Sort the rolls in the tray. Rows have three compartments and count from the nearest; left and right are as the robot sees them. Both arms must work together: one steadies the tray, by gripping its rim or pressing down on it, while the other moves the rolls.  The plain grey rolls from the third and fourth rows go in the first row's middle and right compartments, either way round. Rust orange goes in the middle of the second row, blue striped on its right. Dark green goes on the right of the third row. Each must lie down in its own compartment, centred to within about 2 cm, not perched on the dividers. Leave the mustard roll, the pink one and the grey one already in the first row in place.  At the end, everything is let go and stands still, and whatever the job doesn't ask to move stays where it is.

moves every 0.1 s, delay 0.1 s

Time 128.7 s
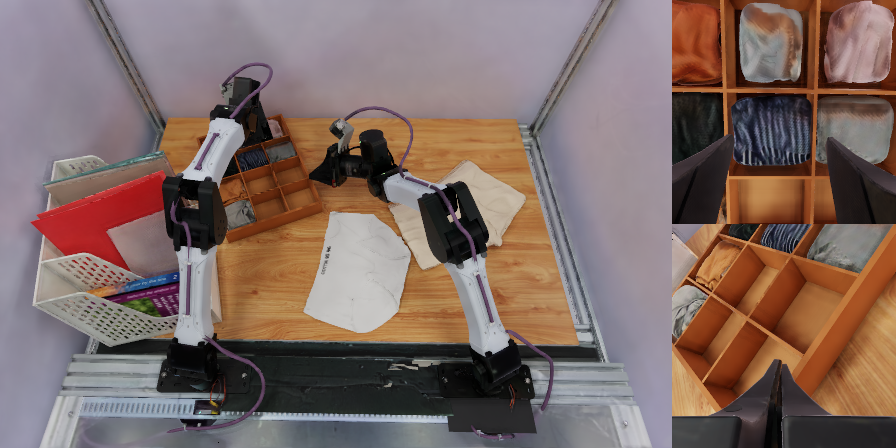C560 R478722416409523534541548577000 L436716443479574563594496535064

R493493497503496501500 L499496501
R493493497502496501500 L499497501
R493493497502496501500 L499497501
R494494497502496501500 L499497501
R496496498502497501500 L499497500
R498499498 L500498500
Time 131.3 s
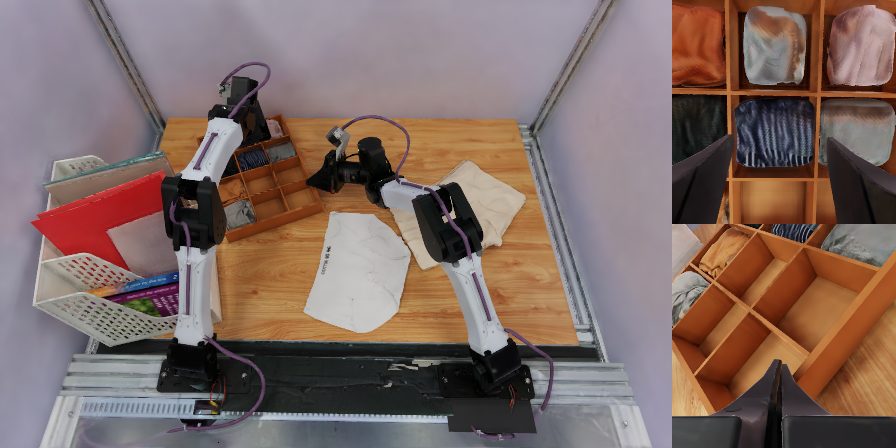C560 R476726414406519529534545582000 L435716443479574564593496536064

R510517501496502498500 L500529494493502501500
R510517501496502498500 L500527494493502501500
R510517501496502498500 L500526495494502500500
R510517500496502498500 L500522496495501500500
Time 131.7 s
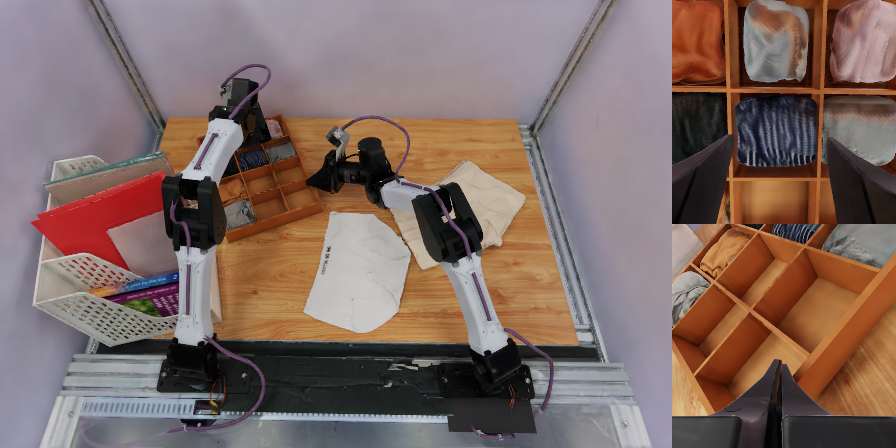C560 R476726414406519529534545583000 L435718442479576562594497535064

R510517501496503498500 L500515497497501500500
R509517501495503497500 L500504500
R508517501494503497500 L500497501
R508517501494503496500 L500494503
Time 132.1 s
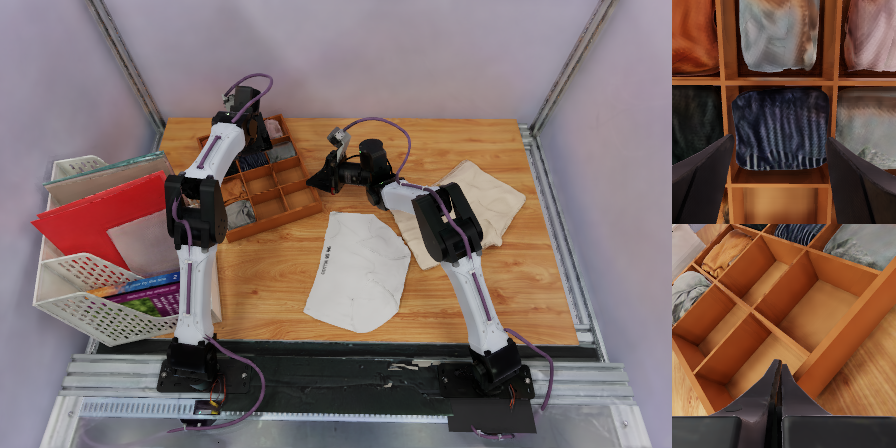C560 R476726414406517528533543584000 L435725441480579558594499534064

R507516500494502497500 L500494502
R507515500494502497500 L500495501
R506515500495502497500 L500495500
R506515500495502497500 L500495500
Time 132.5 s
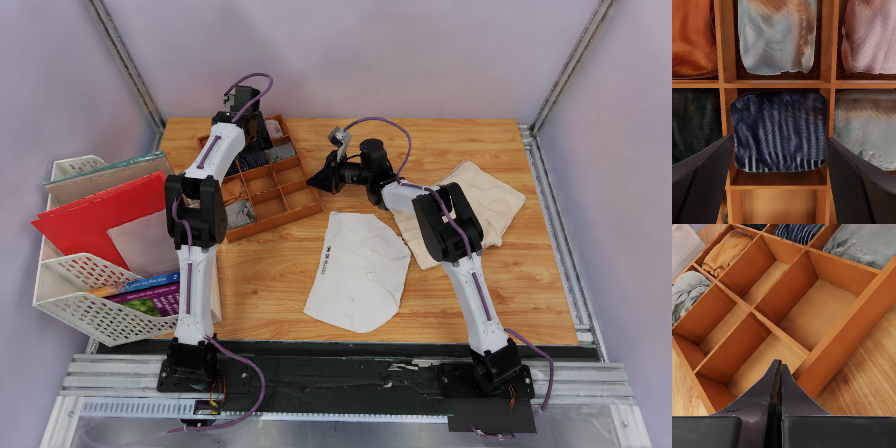C560 R476726414406517528533544584000 L435724441480578559594499534064

R506515500495502497500 L500496500
R506515500495502497500 L500496500
R506515500495502497500 L500496500
R506515500495502497500 L500496500
R506515500495502497500 L500496500
R506515500495502497500 L500496500
R506515500495502497500 L500496500
R506515500495502497500 L499496500
R506515500495502497500 L499498500
R506515500495502497500 L498499499500499500500
R506515500495502497500 L498502499
R506515500495502497500 L498503499499499500500
R506515500495502497500 L498505499
R506515500495502497500 L499506499498499500500
R506515500495502497500 L499509499
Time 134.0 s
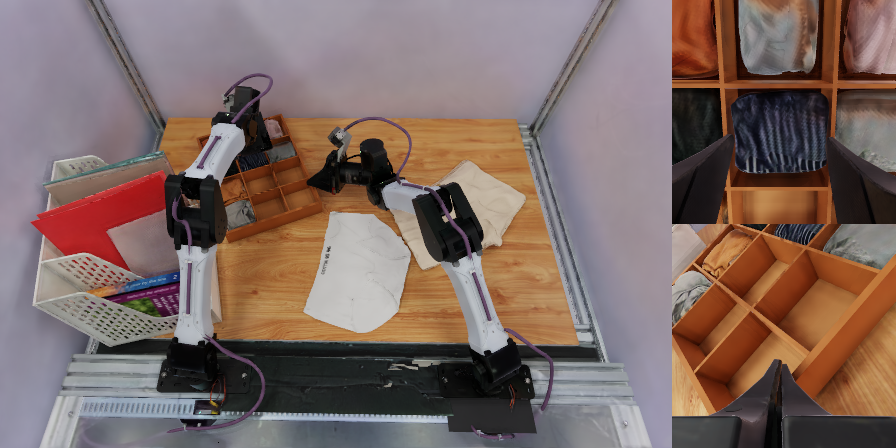C560 R476726414406517528533544584000 L435725441480578559594499534064

R506515500495502497500 L499512499497500501500
R506515500495502497500 L499513499497500501500
R506515500495502497500 L499516498496500501500
R506515500495502497500 L499519498496499501500
R506515500495502497500 L499520498495499501500
R506515500495502497500 L499520498496499501500
R506515500495502497500 L499520498496500501500
R506515500495502497500 L499519498496500501500
R506515500495502497500 L499519498496499501500
R506515500495502497500 L499519498496499501500
R506515500495502497500 L499518498496499501500
R506515500495502497500 L499514498497500501500
R506515500495502497500 L499506499
R506515500495502497500 L499504499
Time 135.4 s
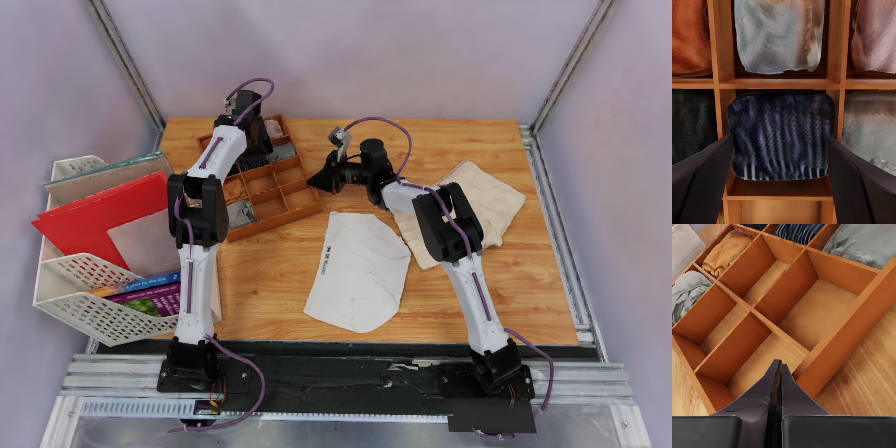C560 R476726414406517528533544584000 L435729441479580557594500534064

R506515500495502497500 L499503499
R505515500495502497500 L499502499
R506515500495502497500
R506515500495502497500
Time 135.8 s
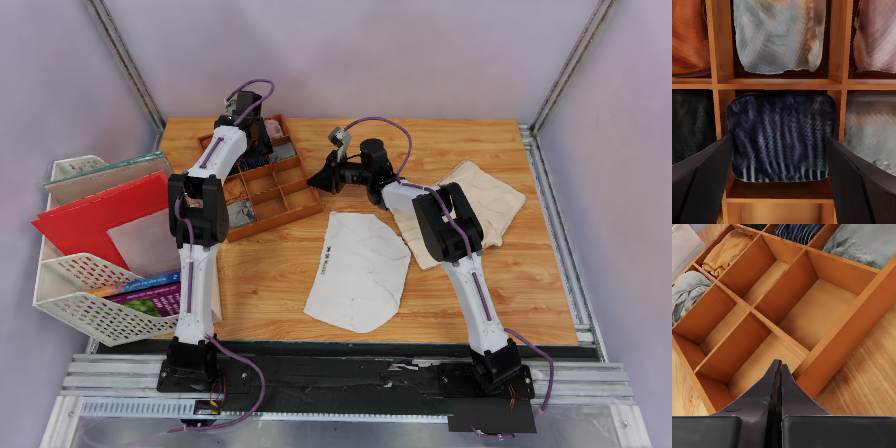C560 R476726414406517528533544584000 L435730441479580556594500534064

R506515500495502497500
R506515500495502497500
R506515500495502497500
R506515500495502497500
R506515500495502497500
R506515500495502497500
R506515500495502497500
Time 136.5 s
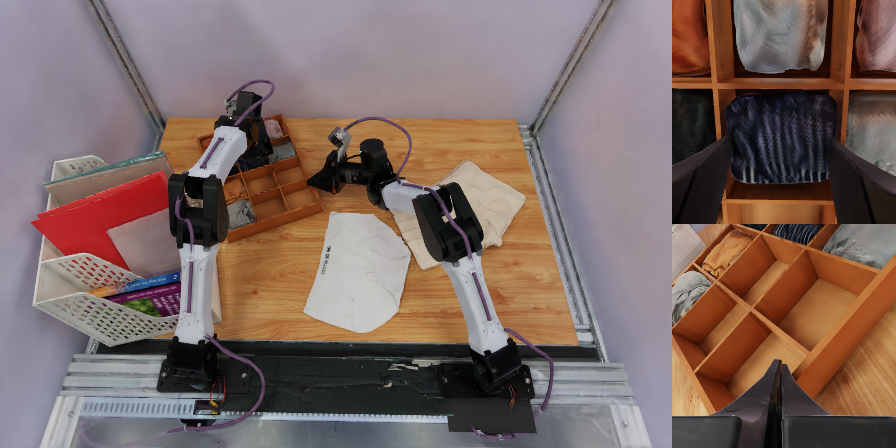C560 R476726414406517528533544584000 L435730440479580556594501534064

R506515500495502497500
R506515500495502497500 L500499500500500500483
R506515500495502497500 L500499500500500500483
R506515500495502497500 L500499501500500500487
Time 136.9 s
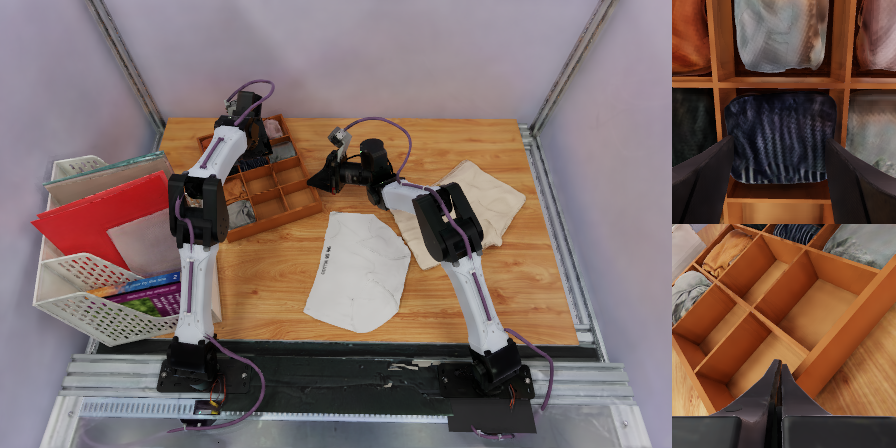C560 R476726414406517528533544584000 L435730440479580555594501534059

R506515500495502497500 L501499501500500499490
R506515500495502497500 L501499502501500499490
R506515500495502497500 L501499502501500499490
R506515500495502497500 L501499502
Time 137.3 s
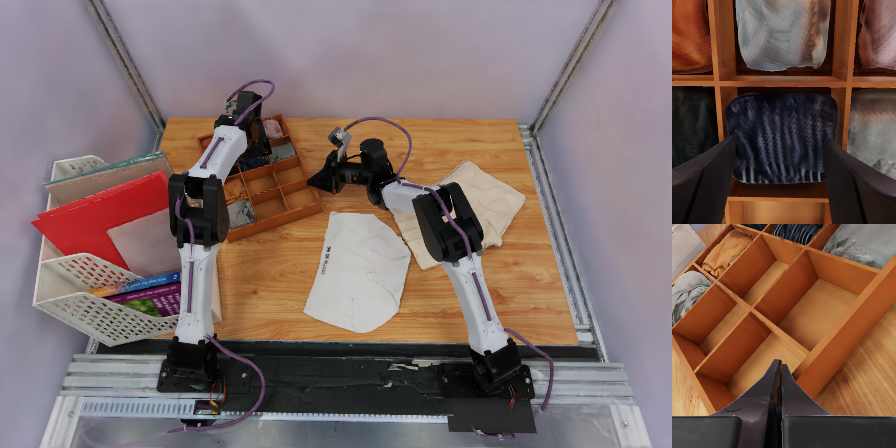C560 R476726414406517528533544584000 L435730440479581555594502534058

R506515500495502497500 L501499502
R505515500495502497500 L501492502502500499490
R505515500495502497500 L501484502504500499490
R506515500495502497500 L501467503507500499490
R506515500495502497500 L500450503511500498490
R506515500495502497500 L500434503514500498490
R506515500495502497500 L501419503517500497490
R506515500495502497500 L501429503515500497490
R506515500495502497500 L501443502512500498490
R506515500495502497500 L501459501509500498490
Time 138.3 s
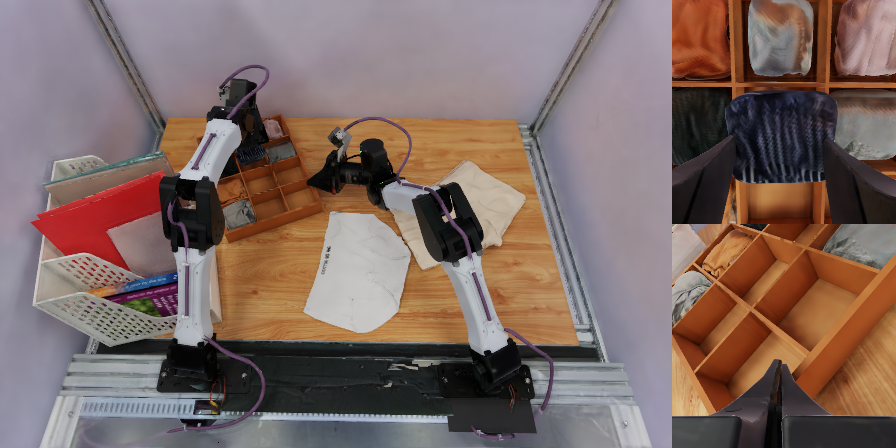C560 R476726414406517528533544584000 L435716441480575562594497534058

R506515500495502497500 L508471498506500499490
R506515500495502497500 L514472495506501500490
R505515500495502497500 L527472489505502501490
R506515500495502497500 L538472484505502501490
R506515500495502497500 L544473481505503501490
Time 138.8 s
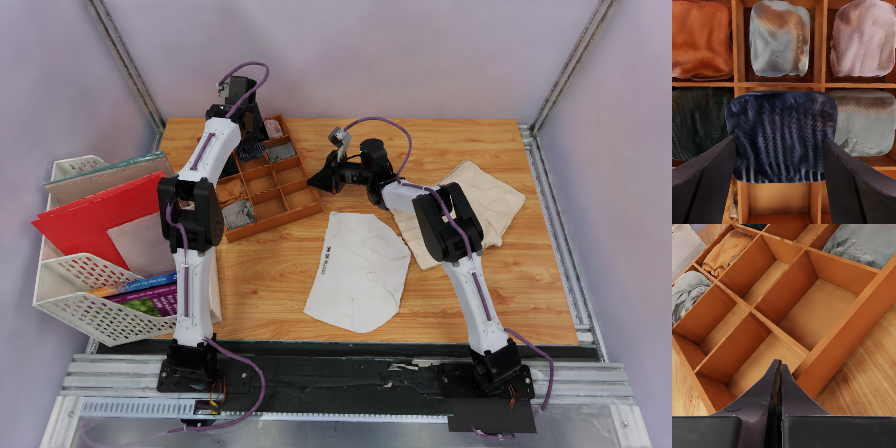C560 R476726414406517528533544584000 L436714440479574563594497534058

R506515500495502497500 L548475478504503501490
R506515500495502497500 L545477477504502502490
R506515500495502497500 L539478478504500502490
R506515500495502497500 L527479481503499502490
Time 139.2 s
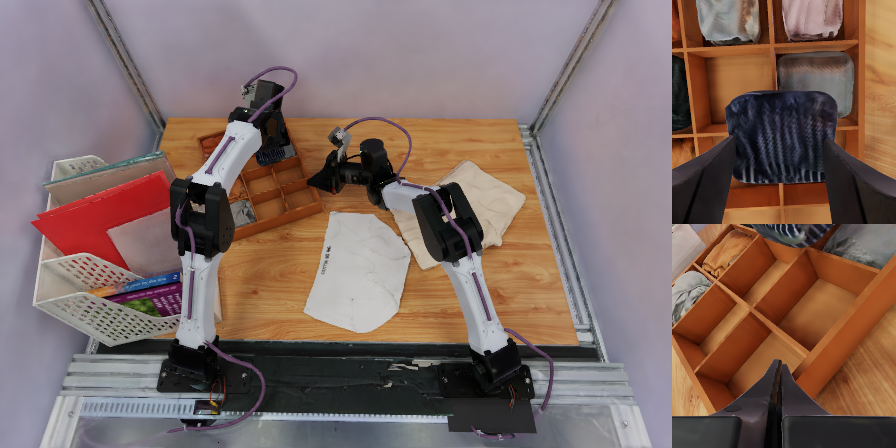C560 R476726414406517528533544584000 L451713435481574564596500529058

R506515500495502497500 L523480483503499501490
R506515500495502497500 L518481485503499500490
R506515500495502497500 L517481487504499500490
R506515500495502497500 L515481489504499500490
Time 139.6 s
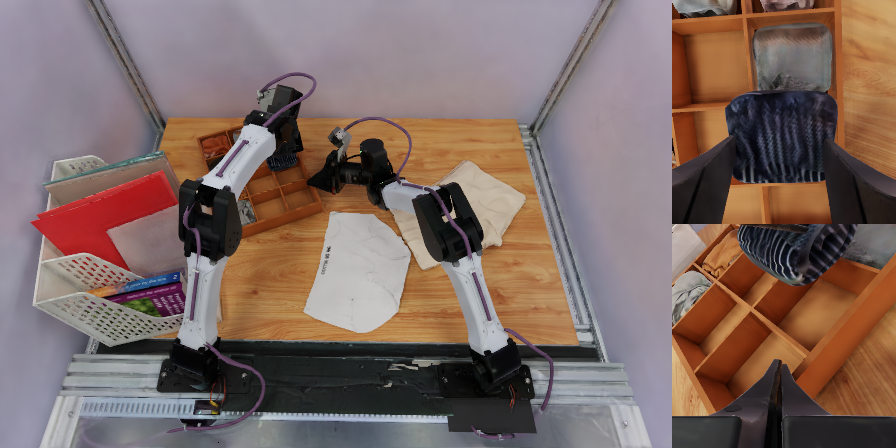C560 R476726414406517528533544584000 L458713431480575564596502528058

R506515500495502497500 L512485490503499500490
R506515500495502497500 L507489492
R506515500495502497500 L504492493502499499490
R505515500495502497500 L503494494
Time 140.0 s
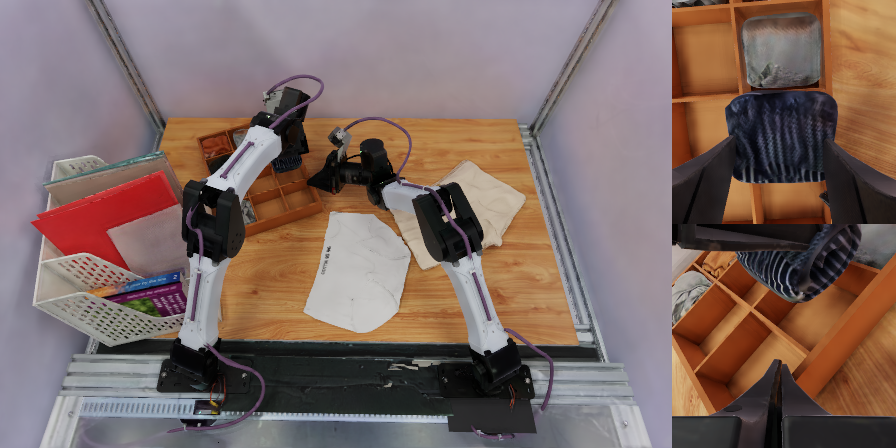C560 R476726414406517528533544584000 L461714430480575564596503527058

R505515500495502497500 L504495495501499498490
R506515500495502497500 L505494496
R506515500495502497500 L505495497502499498490
R506515500495502497500 L505495497
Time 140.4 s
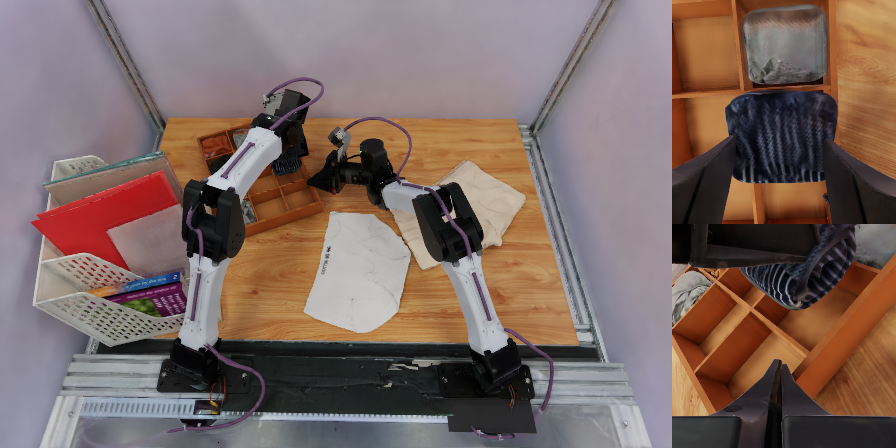C560 R476726414406517528533544584000 L461715429479575562596503528058

R506515500495502497500 L505494497
R506515500495502497500 L505494497
R506515500495502497500 L505495497
R506515500495502497500 L505494497
R505515500495502497500 L505494497
R506515500495502497500 L505494498
R506515500495502497500 L504493498
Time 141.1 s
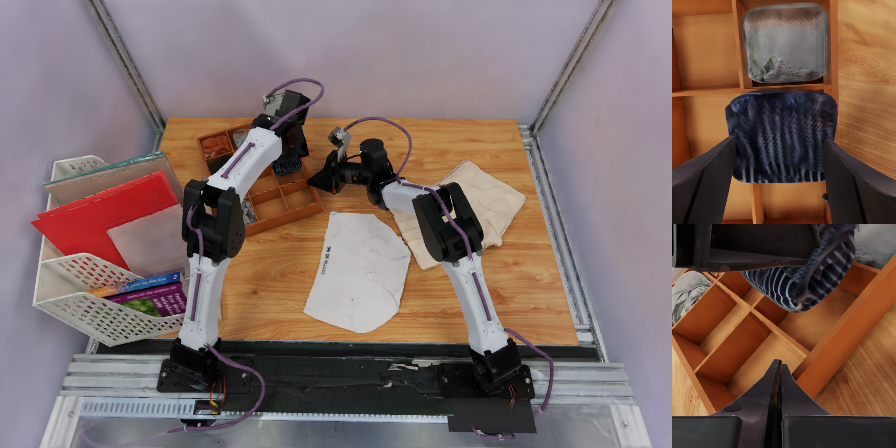C560 R476726414406517528533544584000 L461716429479576562596503529058

R506515500495502497500 L504491500503501499490
R506515500495502497500 L502490501503501499490
R506515500495502497500 L501488502503500499490
R506515500495502497500 L500489502
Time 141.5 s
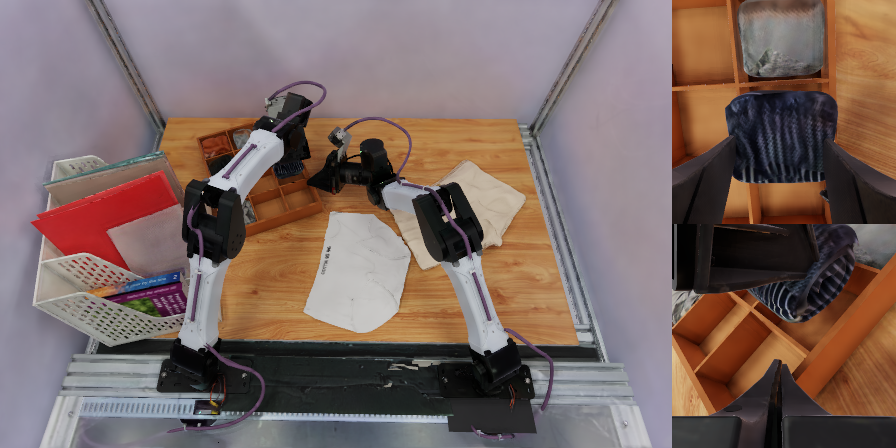C560 R476726414406517528533544584000 L462716428480576562596503528058

R506515500495502497500 L500494501
R505515500495502497500 L499498501
R506515500495502497500
R506515500495502497500
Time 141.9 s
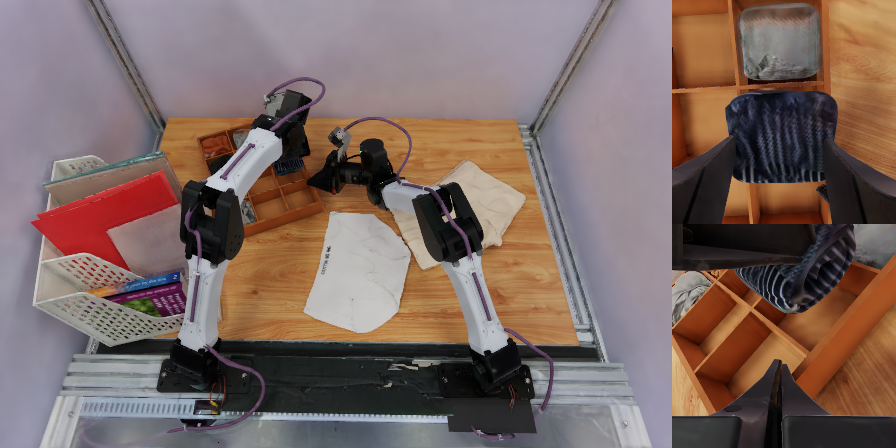C560 R476726414406517528533544584000 L462714428480575564596501528058

R506515500495502497500
R505515500495502497500 L501504501
R506515500495502497500 L502507502498500500490
R506515500495502497500 L502515502497500499490
R506515500495502497500 L502523502496500499490
R506515500495502497500 L502531502495500499490
R505515500495502497500 L502538502494501499490
R506515500495502497500 L501542501493501499490
R505515500495502497500 L501547499491501499490
R506515500495502497500 L500548498490501499490
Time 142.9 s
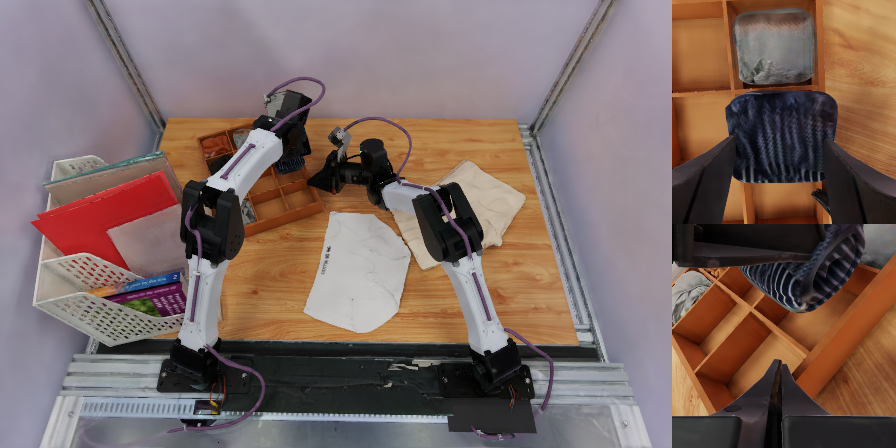C560 R476726414406517528533544584000 L463715429481574565596500528058

R506515500495502497500 L499546498490500499490
R505515500495502497500 L498543498491500499490
R506515500495502497500 L498541498492500499490
R506515500495502497500 L498537497493500499490
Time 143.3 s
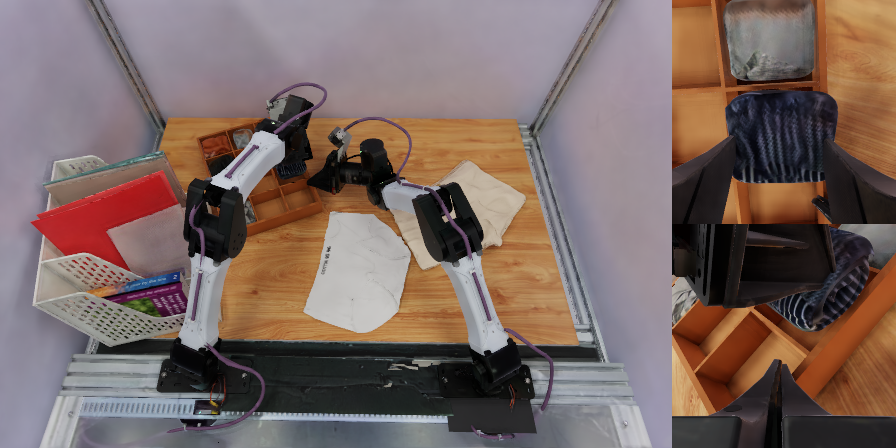C560 R476726414406517528533544584000 L464719429482576562596500528058

R506515500495502497500 L498537497493500499490
R506515500495502497500 L498538497492500499490
R506515500495502497500 L498535498493500499490
R505515500495502497500 L498534498493500500490
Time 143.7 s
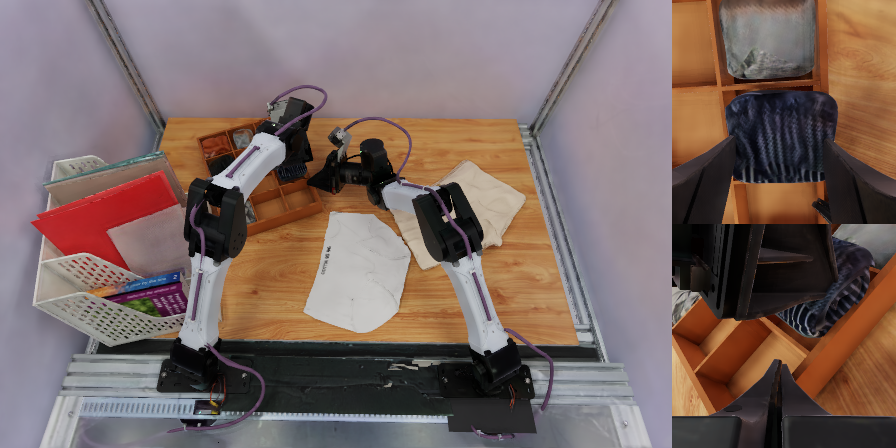C560 R476726414406517528533544584000 L464721429482577562596500528058

R506515500495502497500 L498532498493500500490
R506515500495502497500 L498532498493500500490
R506515500495502497500 L497531498493500500490
R506515500495502497500 L497530498493500500490
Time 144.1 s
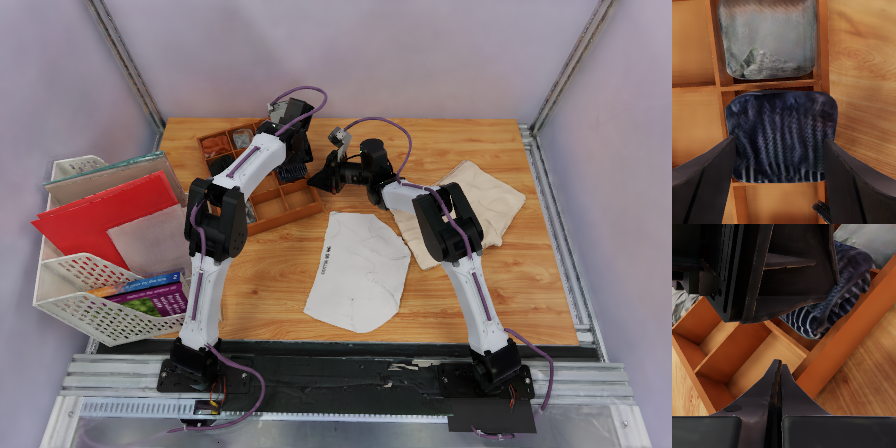C560 R476726414406517528533544584000 L464722429482577561596500528058

R505515500495502497500 L498527498494500499490
R506515500495502497500 L498516498496500499490
R506515500495502497500 L499504499
R506515500495502497500 L500498499
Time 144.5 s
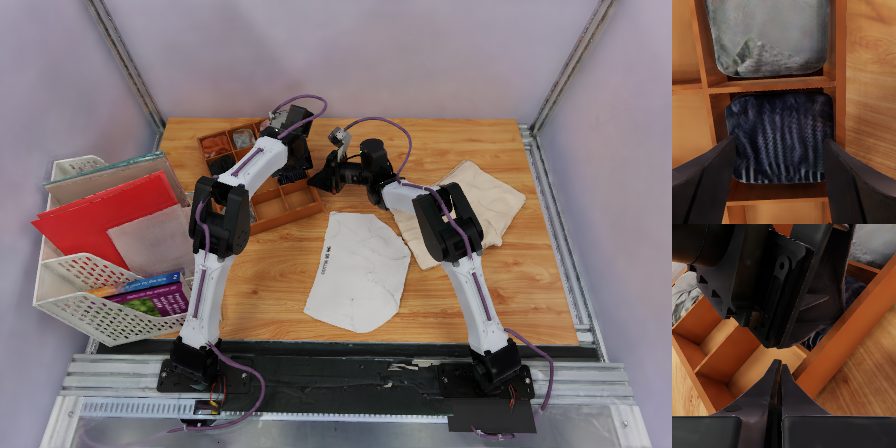C560 R476726414406517528533544584000 L463730429482580557596501528058

R506515500495502497500 L500497499
R506515500495502497500 L500497499
R505515500495502497500 L500498499
R506515500495502497500 L500497499
R506515500495502497500 L500498499
R506515500495502497500 L500498499
R505515500495502497500 L500497499
R506515500495502497500 L500498499
R506515500495502497500 L499498500
R506515500495502497500 L499494500501500500514
R506515500495502497500 L500491500501500501514
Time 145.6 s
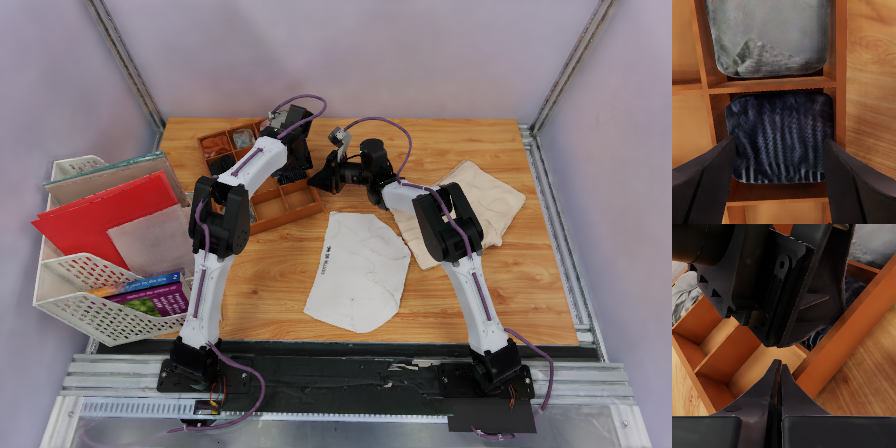C560 R476726414406517528533544584000 L463730429483581557596501528058

R505515500495502497500 L500484499502500501511
R505515500495502497500 L501476500503500501500
R505515500496502497500 L499466501505500501500
R505515500495502496500 L500456501506500502500
R505515500495502496500 L499449504508501502500
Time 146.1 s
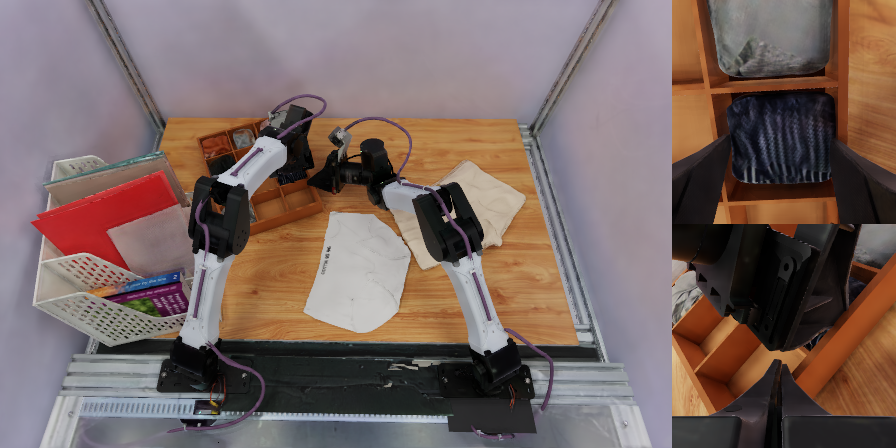C560 R476726414405517528533544584000 L463730428483581557596501528068

R505515500495502497500 L497446507510501503500
R505515500495502497500 L493455521513504503500
R505515500495502497500 L488467532515507503500
R505515500495502497500 L483476545517510503500
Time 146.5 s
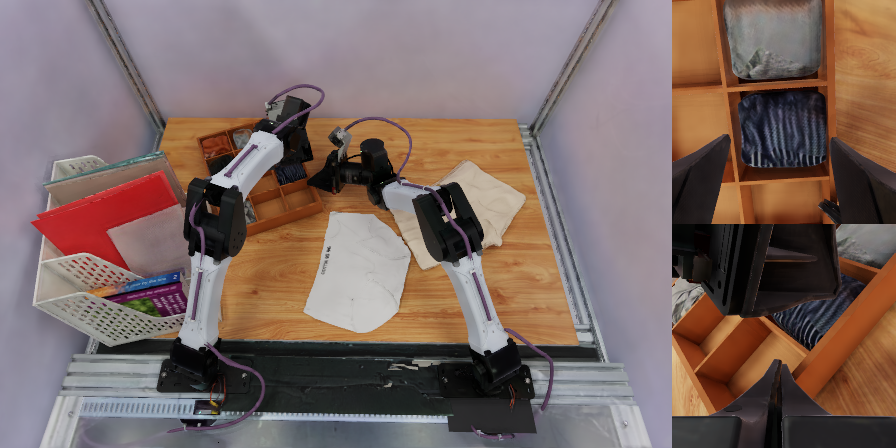C560 R476726414405517528533544584000 L463721430483577561596500526069

R505515500495502497500 L480479552519511502500
R505515500495502496500 L481485548517511502500
R505515500496502497500 L486492543515511502500
R505515500495502497500 L493498537512512502500
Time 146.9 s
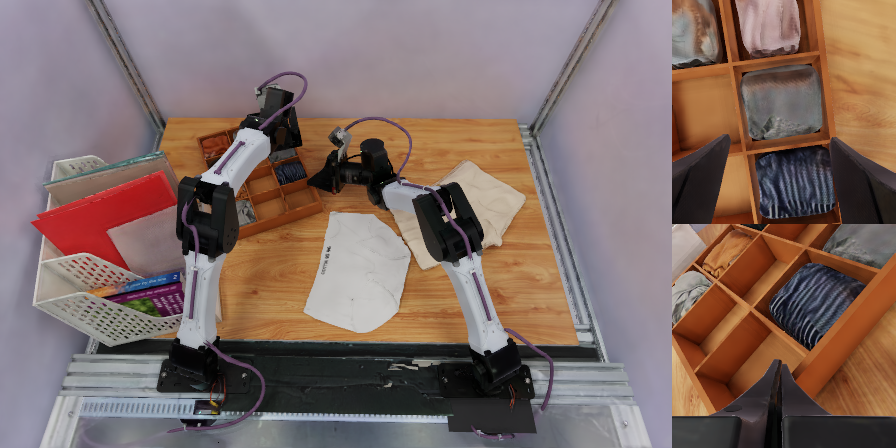C560 R476726414405517528533544584000 L455715442487567573598497520069

R505515500495502497500 L499503530509510502500
R505515500495502497500 L501513522505508502500
R505515500495502496500 L500521515502506503500
R505515500496502497500 L501518511501505502500
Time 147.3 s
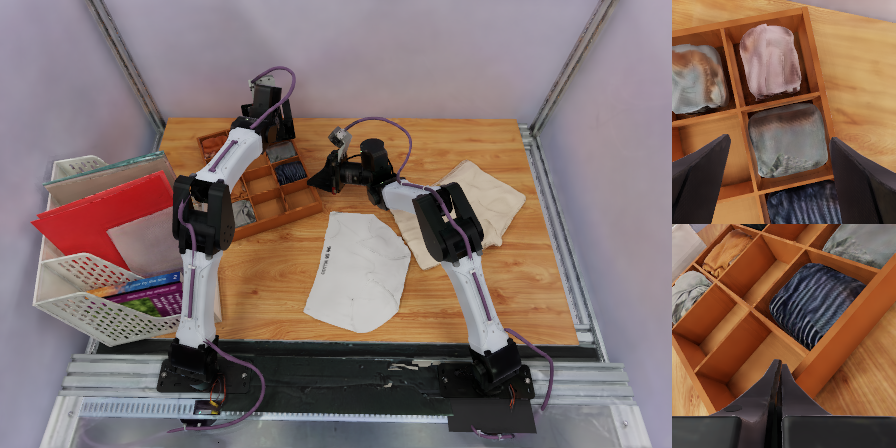C560 R476726414405517528533544584000 L453713449492561579599496513069

R505515500496502497500 L500519508500504502500
R505515500495502496500 L499520506499503502500
R505515500495502496500 L497524505498502502500
R505515500495502497500 L497526504497502502500
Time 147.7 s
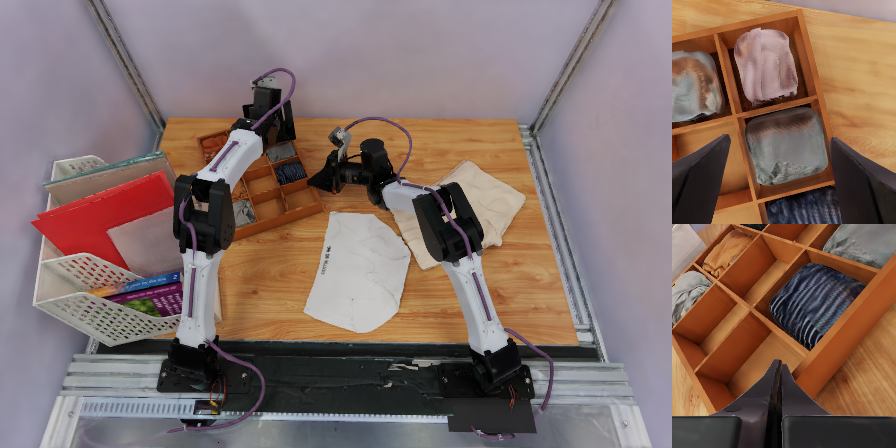C560 R476726414405517528533544584000 L453715450493560580599497511069

R505515500495502497500 L498526504497502502500
R505515500495502496500 L498524504497502502500
R505515500495502496500 L498523503497502502500
R505515500495502497500 L499521503498502502500
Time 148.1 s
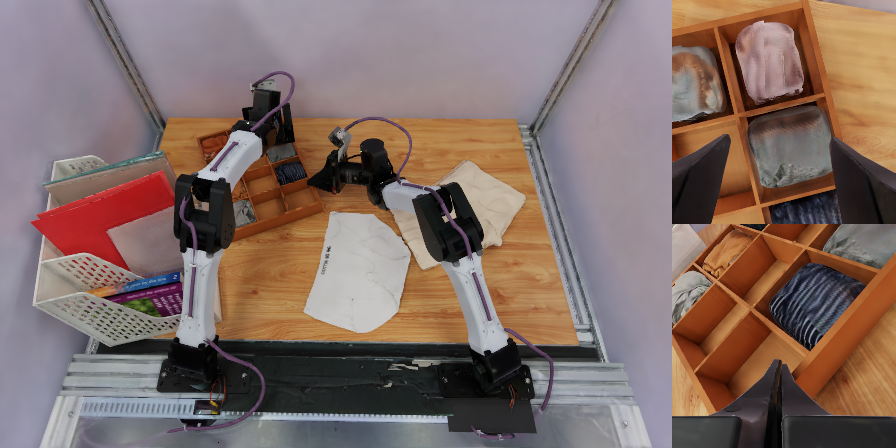C560 R476726414405517528533544584000 L452718450493561579599497511069

R505515500495502497500 L499519503
R505515500495502496500 L500518503
R505515500495502496500 L500515504
R505515500495502497500 L500514505
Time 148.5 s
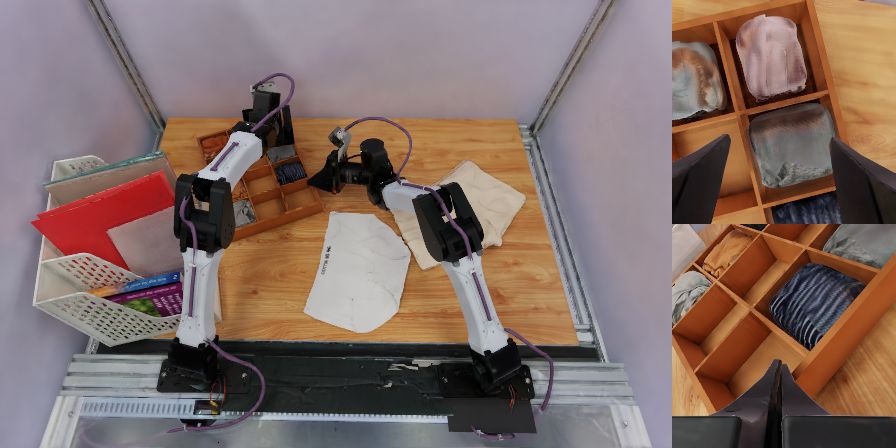C560 R476726414405517528533544584000 L452719450493562578599498510069

R505515500495502497500 L500513504
R505515500495502496500 L500509503
R505515500495502496500 L500502502
R505515500495502497500 L501495502
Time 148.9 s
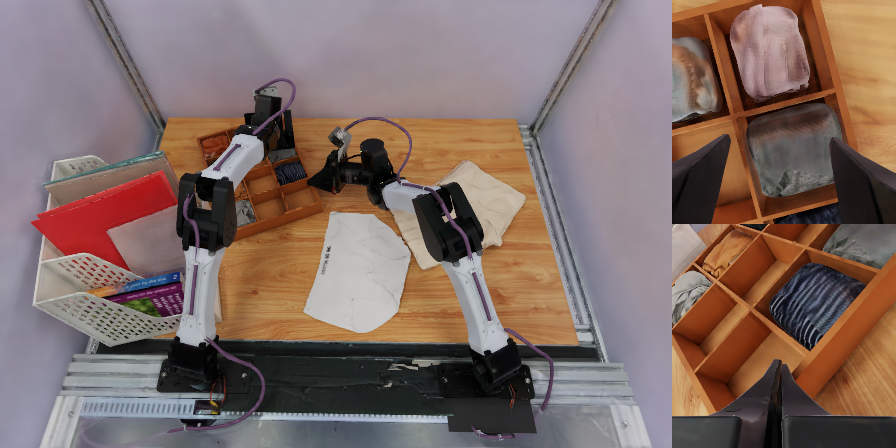C560 R476726414405517528533544584000 L452724450493563577600499509069

R505515500495502496500 L501493502
R505515500495502496500 L501494501
R505515500495502496500 L500495501
R505515500495502496500 L500495501
R505515500495502497500 L500495501
R505515500495502497500 L500495501
R505515500495502497500 L500495501
R505515500495502496500 L500495501
R505515500495502496500 L501499501500500500517
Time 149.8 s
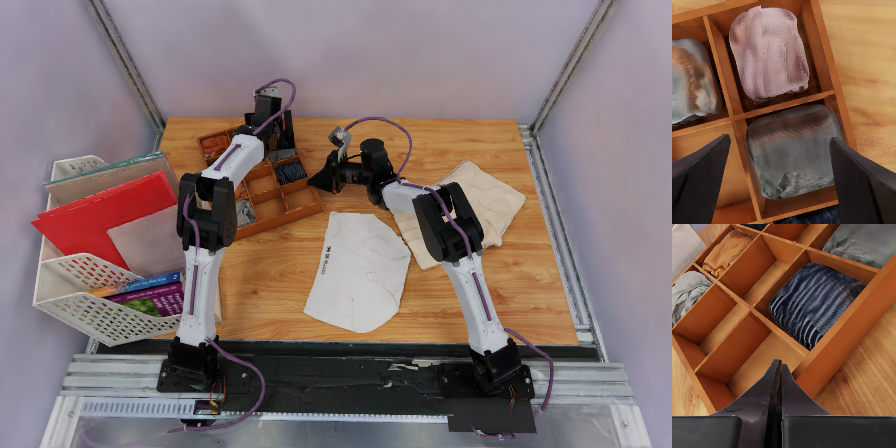C560 R476726414405517528533544584000 L452724450494563577600499509069

R505515500495502497500 L501502501500500500517
R505515500495502496500 L501507501499500500512
R505515500495502496500 L501511500498500500500
R505515500495502496500 L500515500497500500500
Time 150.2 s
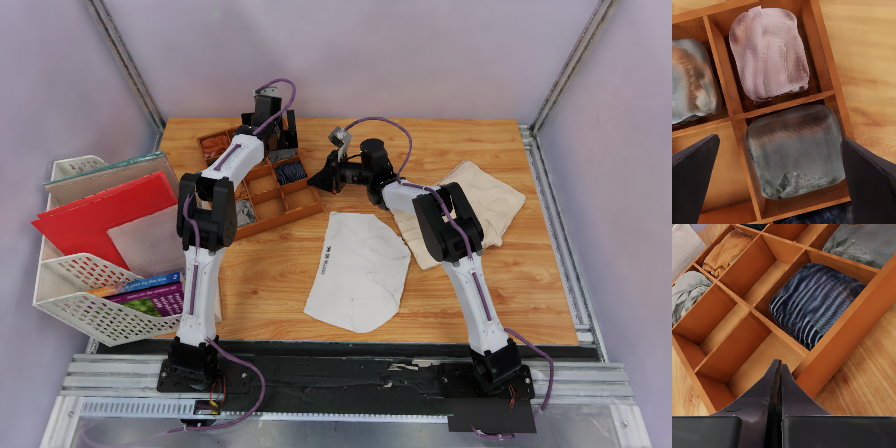C560 R476726414405517528533544584000 L452724450494563577600499509086

R505515500495502496500 L500519500496500501500
R505515500495502497500 L500524499496500501500
R505515500495502497500 L499525499495500501500
R505515500495502496500 L499521498496500501500
R505515500495502496500 L499520498496500501500
